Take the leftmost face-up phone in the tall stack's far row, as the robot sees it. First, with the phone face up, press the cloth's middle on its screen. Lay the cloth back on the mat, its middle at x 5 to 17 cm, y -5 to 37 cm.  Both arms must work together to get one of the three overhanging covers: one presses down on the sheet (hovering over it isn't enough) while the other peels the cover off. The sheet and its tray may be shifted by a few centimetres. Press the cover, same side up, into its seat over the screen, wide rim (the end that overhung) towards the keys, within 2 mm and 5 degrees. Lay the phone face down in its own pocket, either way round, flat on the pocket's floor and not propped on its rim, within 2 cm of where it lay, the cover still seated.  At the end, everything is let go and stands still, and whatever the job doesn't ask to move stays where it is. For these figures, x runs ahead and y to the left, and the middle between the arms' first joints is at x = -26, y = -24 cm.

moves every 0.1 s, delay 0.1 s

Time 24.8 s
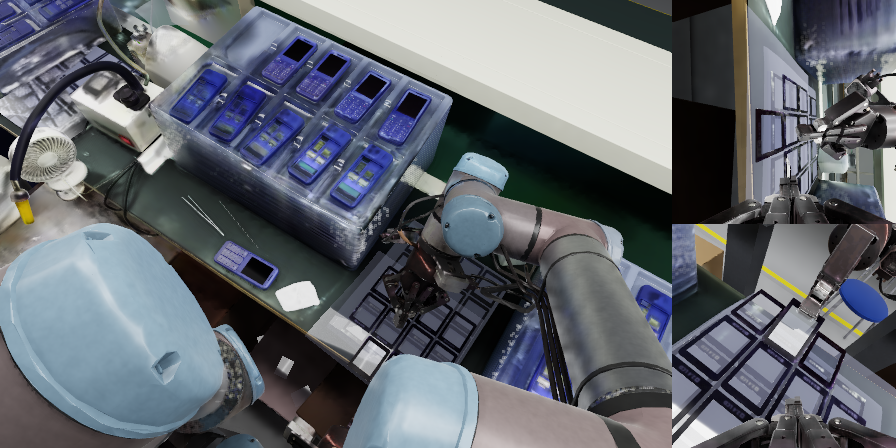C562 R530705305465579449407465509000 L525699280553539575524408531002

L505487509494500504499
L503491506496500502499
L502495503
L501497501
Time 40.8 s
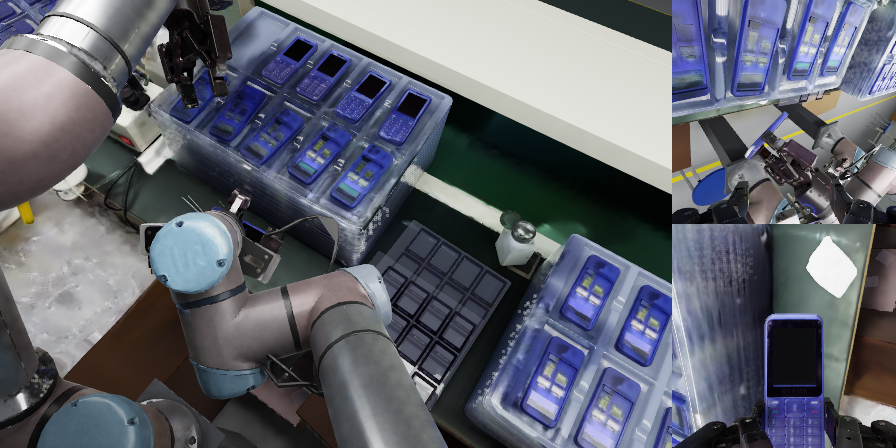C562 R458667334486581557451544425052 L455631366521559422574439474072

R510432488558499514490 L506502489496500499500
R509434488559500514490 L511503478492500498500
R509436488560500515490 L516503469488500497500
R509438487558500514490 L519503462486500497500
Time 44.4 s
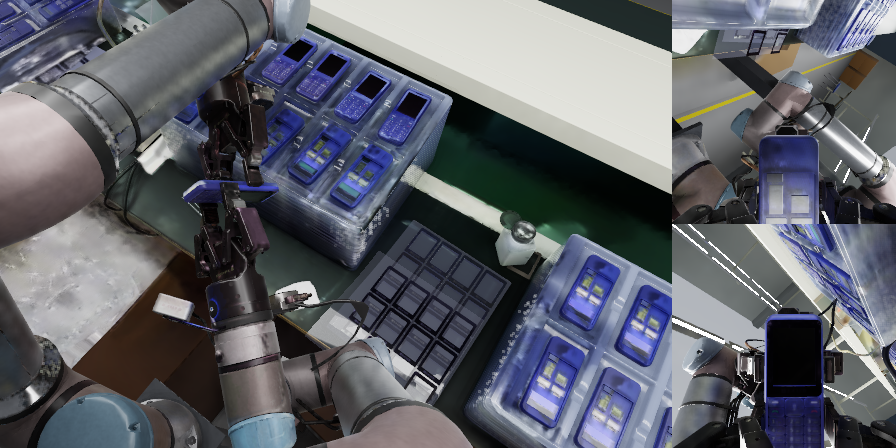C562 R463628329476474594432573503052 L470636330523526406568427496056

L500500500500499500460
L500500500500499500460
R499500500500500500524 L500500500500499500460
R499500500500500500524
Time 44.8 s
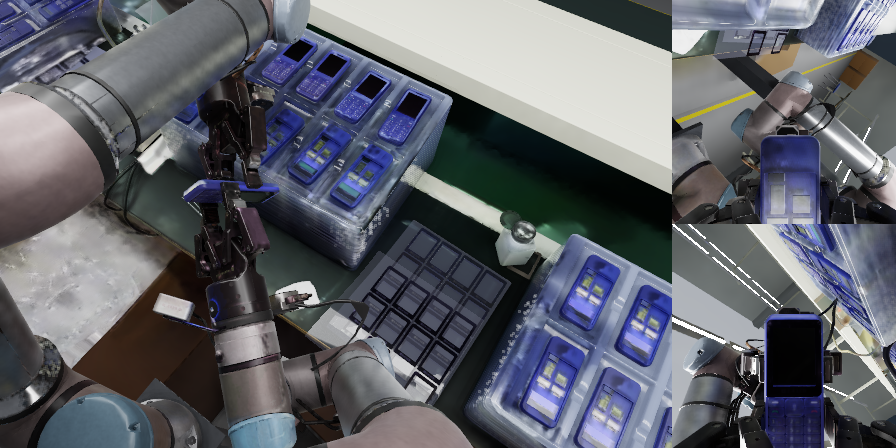C562 R463628329476474594432573503052 L470636330523527406568427496053

R499500500500500500524
R500500500500500500524
R501502495500500500524
R503503491500500500508
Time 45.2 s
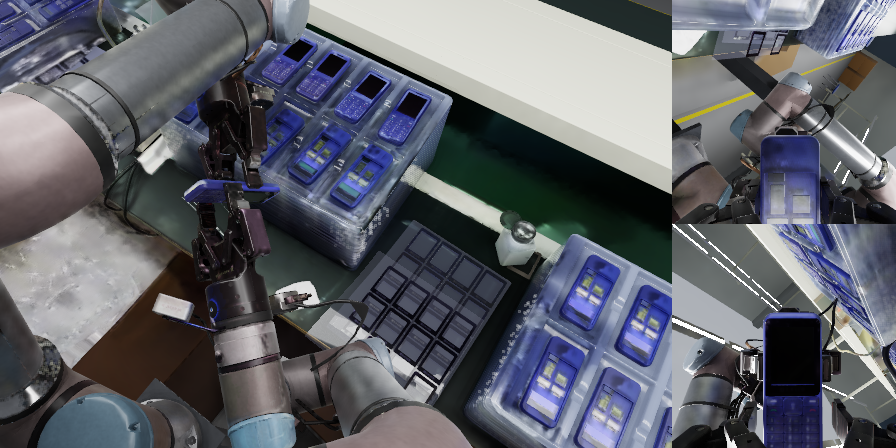C562 R463628329476474594432573503072 L471636330524526407568427497052

R505506480 L498498506
R508508470 L496496512
R509510465 L494494526502501501490
R510510462 L493494538504501501490
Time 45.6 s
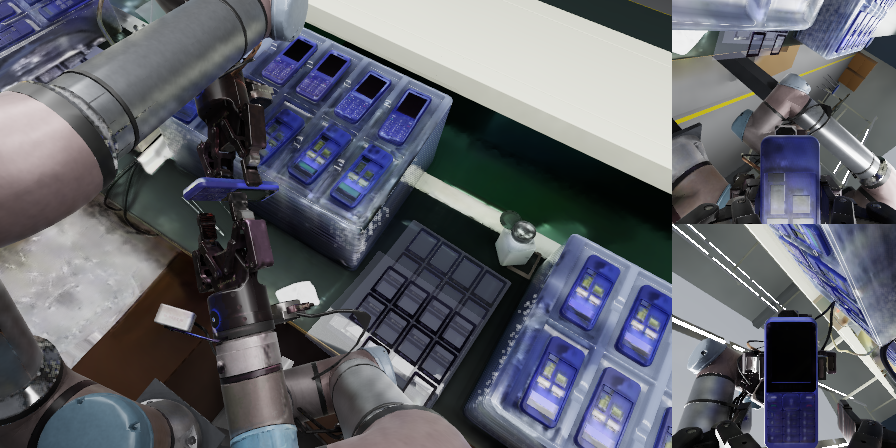C562 R464629325476474594432573503076 L470635331524527407568427497052

R508509467 L493496557511500503490
R507507473 L494499572517500505490
R505505482 L494501589524500506490
R503503489 L495503603530499507490
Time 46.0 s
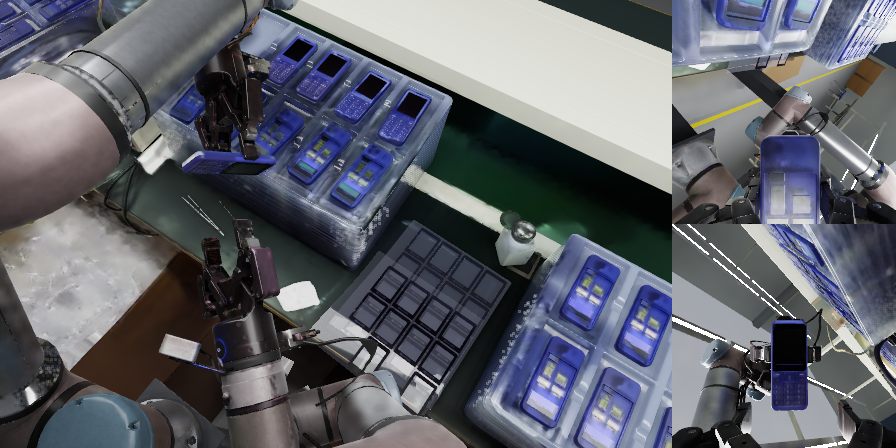C562 R466632317476474594432573503076 L469634343523534409570429491052

R502501494 L495504612534499508490
R501501497 L495505618536499509490
L494506620537499509490
L494507621538499509490
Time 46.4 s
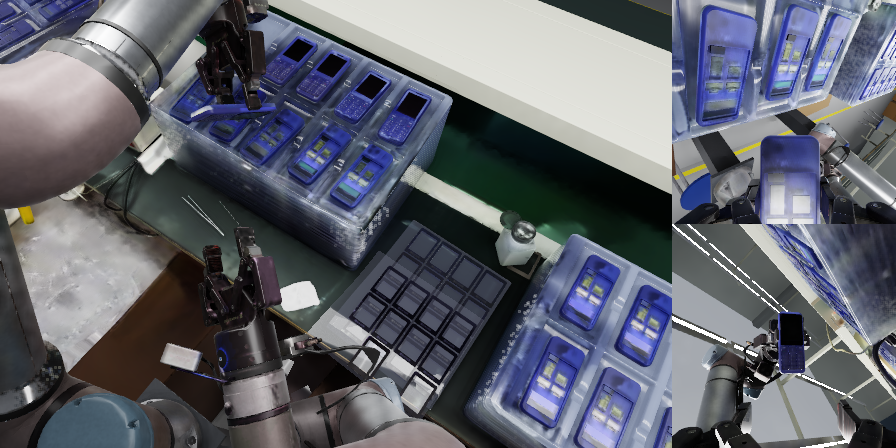C562 R466632315476474594432573503076 L467635369521558421574438474052

L494510620538499509490
L494513618539499509490
L494519616540499510490
L494523613541499510490
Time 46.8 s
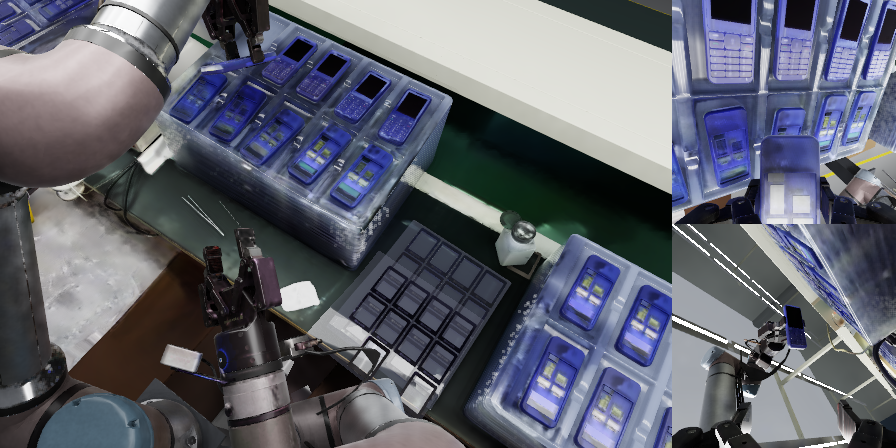C562 R466632315476474593432573503076 L466637397516581444578455457052

L494527609542499510490
L495530606542499510490
L495530595538499509490
L496529585535499508490
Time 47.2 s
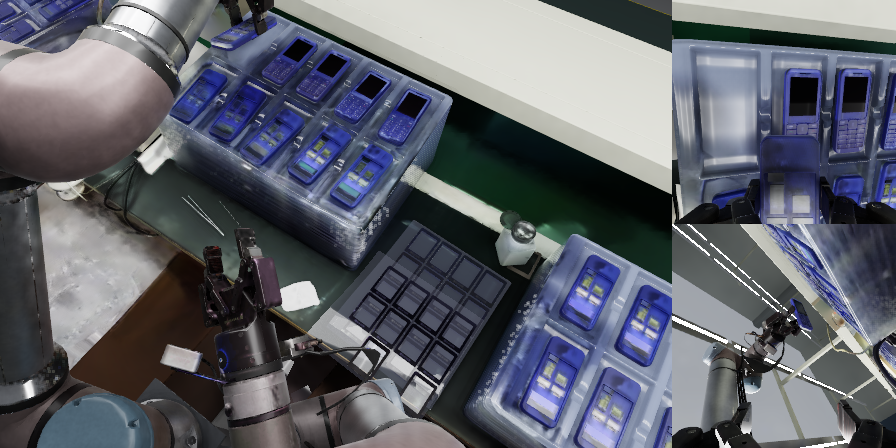C562 R466632315476474594432573503076 L464643424509597475581479446052

L497531564526499506490
L498534545519499504490
L499532527511500503490
L500529514506500502490
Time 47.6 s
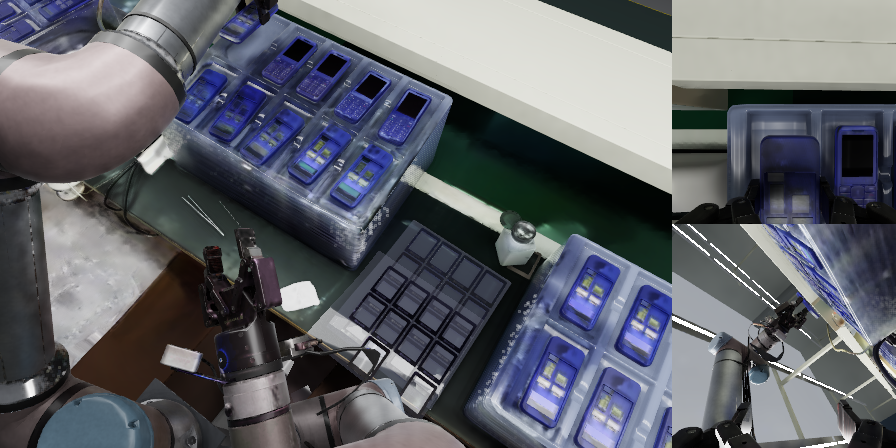C562 R466632315476474594432573503076 L463651441503600499583497444052

L501520507503500501490
L501514503
L501509502
L501506501
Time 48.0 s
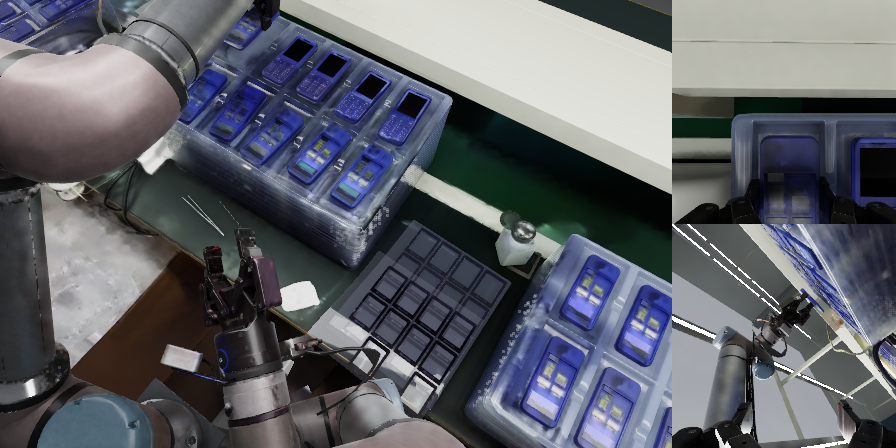C562 R466632315476474594432573503076 L463656443502600503583500444052

L501504501
L501503501
L501503500
L501502500
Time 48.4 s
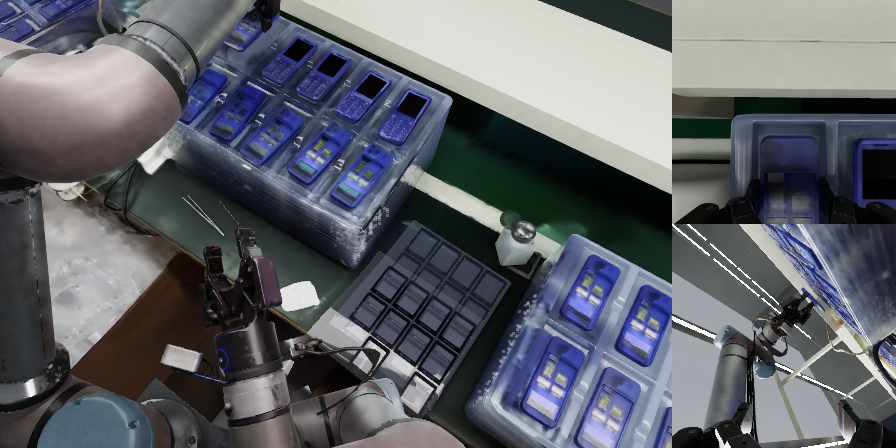C562 R466632315476474594432573503076 L463657443502600503583500444052

hold
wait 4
L500504500
L499509499
L499513499
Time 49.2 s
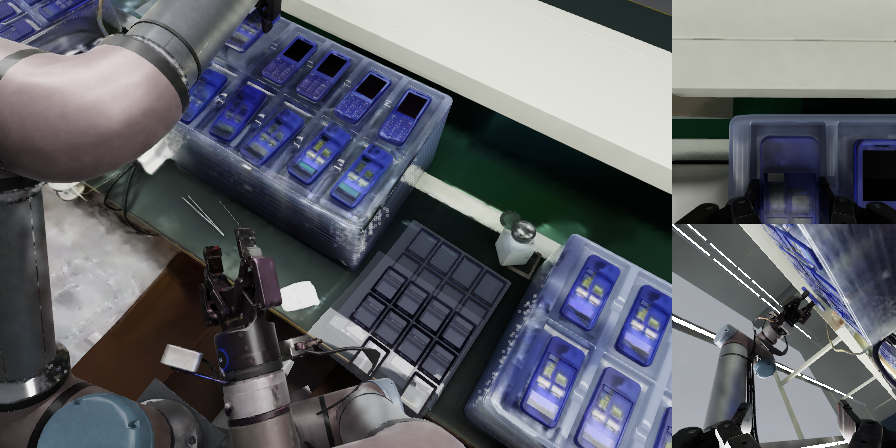C562 R466632315476474594432573503076 L463658443502600503583500444052

L499516499
L499515500
L499514500
L499510500
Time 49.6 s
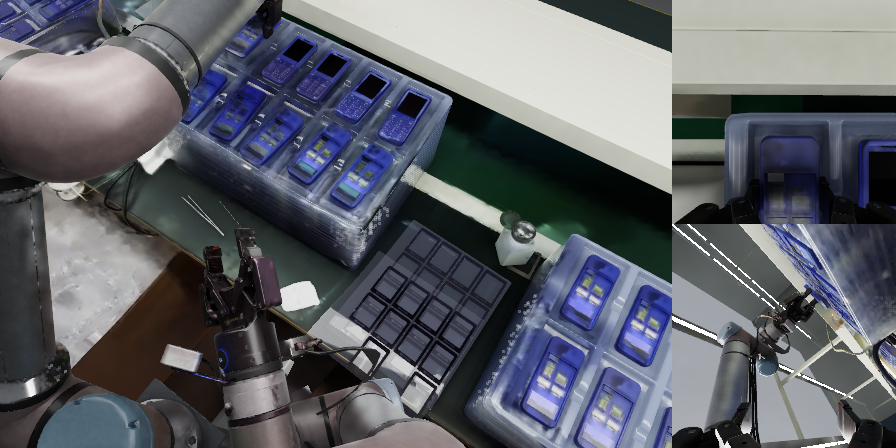C562 R466632315476474594432573503076 L463661443502600503583500444052

L499507500
L499504500
hold
L500500500500500500514
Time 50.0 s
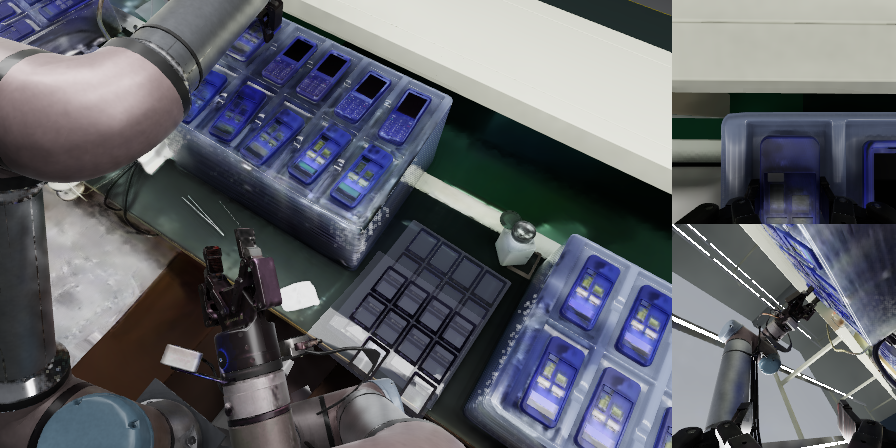C562 R466632315476474594432573503076 L463663443502600503583500444052

L500499500500500500505
L500499500500500500505
L500499500500500500505
hold
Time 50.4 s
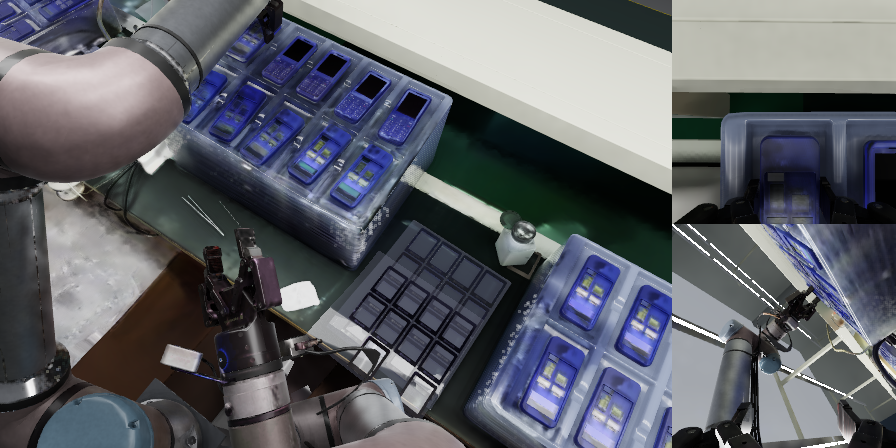C562 R466632315476474594432573503076 L463663443502600503583500444057

hold
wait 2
L501493499
L501486499
L500473495500500500518
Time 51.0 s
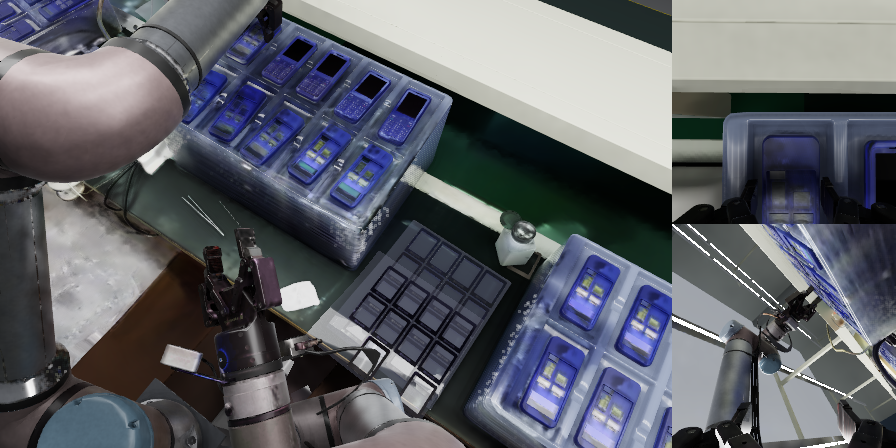C562 R466632315476474594432573503076 L462663443502600503583500444058

L499460491500500500518
L497451484500500500518
L497445480500500500518
L497453481500500500506
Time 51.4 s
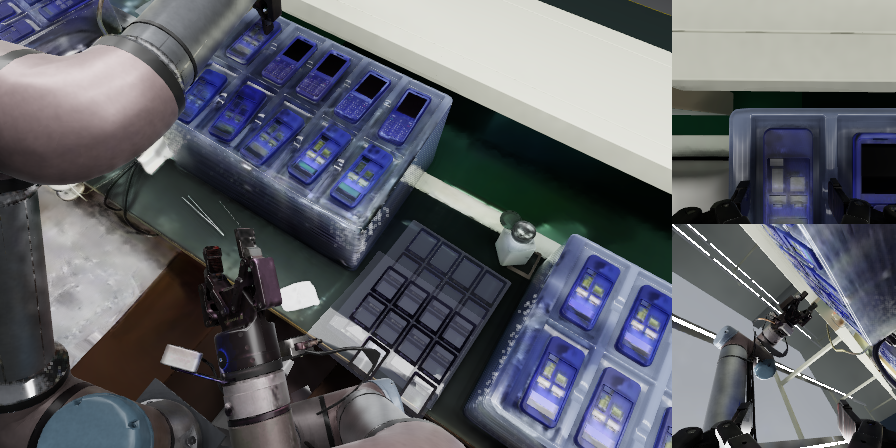C562 R466632315476474594432573503076 L462656441502600503583500444072

L498461483
L499473488
L500482492
L501489496
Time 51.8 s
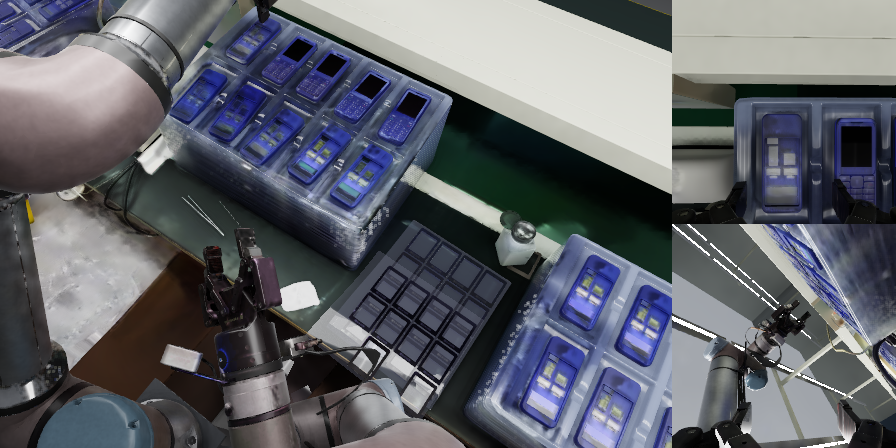C562 R466632315476474594432573503076 L461647437502600502583500444075

L501493498
L501495499
L501497500
hold
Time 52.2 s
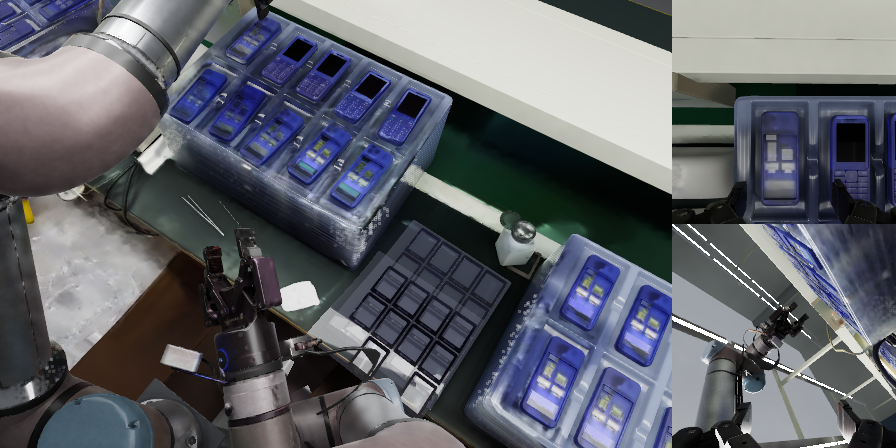C562 R466632315476474594432573503076 L461644436502600502583500444075

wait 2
L500502501
L500502500
L500502500
L500502500
L500502500
L499502500
L499502500
hold
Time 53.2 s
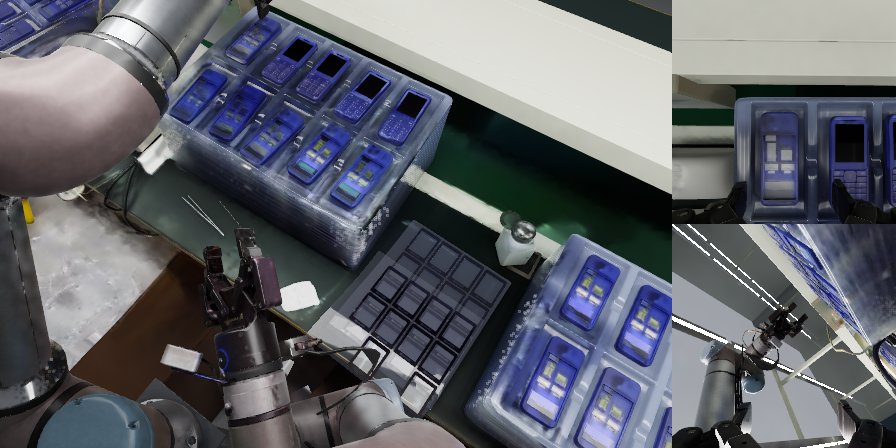C562 R466632315476474594432573503076 L461644437502600503583500444075

hold
hold
hold
hold
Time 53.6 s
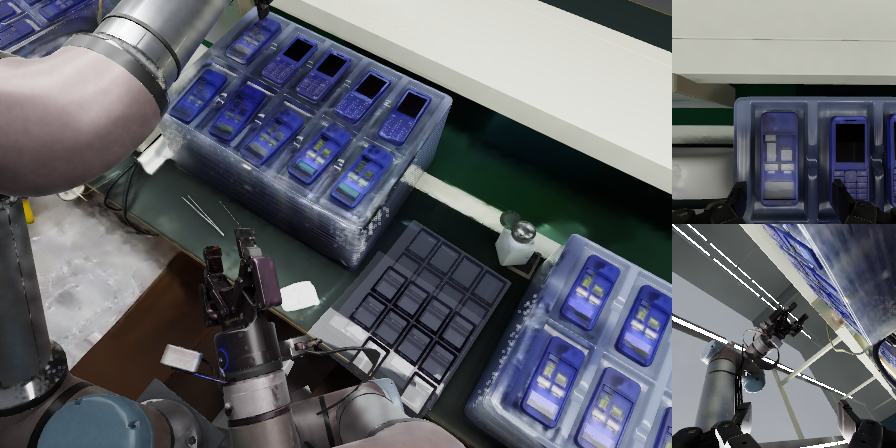C562 R466632315476474594432573503076 L461644436502600503583500444075

hold
hold
hold
hold
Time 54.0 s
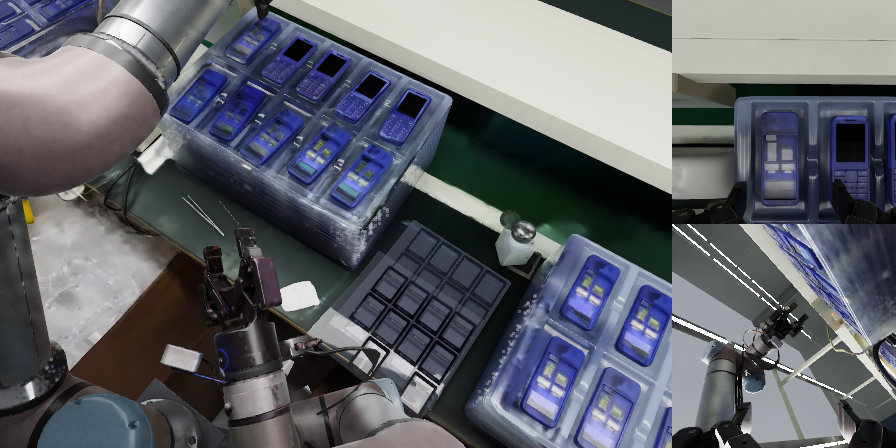C562 R466632315476474594432573503076 L461644437502600503583500444075

hold
hold
hold
hold
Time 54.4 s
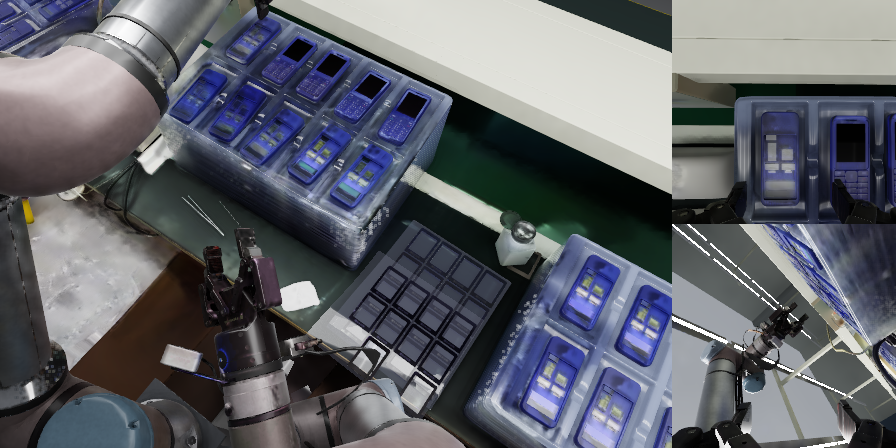C562 R466632315476474594432573503076 L461644437502600503583500444075

hold
hold
hold
hold
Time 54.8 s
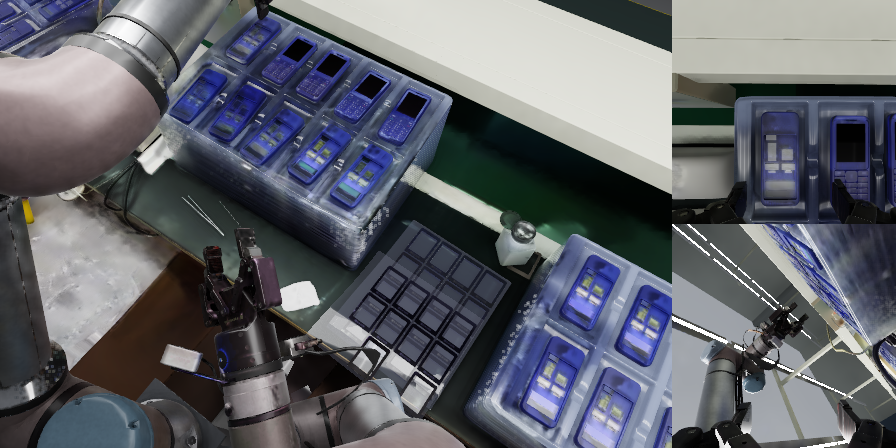C562 R466632315476474594432573503076 L461644437502600503583500444075

done
